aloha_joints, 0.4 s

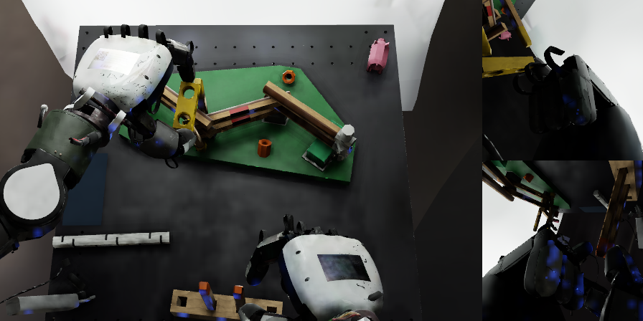R joints -26 -52 6 -98 -69 75, 277 -20 165, 15 93 -34, -99 16 0, 18, tips 41 93 65, 42 48 70, 23 74 2, 36 73 -13, 47 71 -29. L joints 15 -58 55 107 27 -65, 503 51 175, 9 -76 -64, 98 -4 19, 57, tips 34 -113 79, 31 -30 82, 25 -73 17, 41 -70 5, 56 -67 -8. Camera 153 -24 854, 38 1 -93, -4 -100 -3
[0.267, -1.009, 0.962, 1.865, 0.471, -1.133, 0.60, 0.034, -0.113, 0.079, 0.031, -0.030, 0.082, 0.025, -0.073, 0.017, 0.041, -0.070, 0.005, 0.056, -0.067, -0.008, -0.454, -0.907, 0.102, -1.702, -1.211, 1.311, 0.19, 0.041, 0.093, 0.065, 0.042, 0.048, 0.070, 0.023, 0.074, 0.002, 0.036, 0.073, -0.013, 0.047, 0.071, -0.029]

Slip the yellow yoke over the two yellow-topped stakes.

[0.317, -1.036, 0.990, 1.958, 0.488, -1.235, 0.43, 0.034, -0.114, 0.079, 0.031, -0.030, 0.082, 0.025, -0.073, 0.017, 0.041, -0.070, 0.005, 0.056, -0.067, -0.008, -0.454, -0.907, 0.102, -1.703, -1.211, 1.311, 0.26, 0.041, 0.093, 0.065, 0.042, 0.049, 0.070, 0.023, 0.074, 0.002, 0.036, 0.073, -0.013, 0.047, 0.071, -0.029]
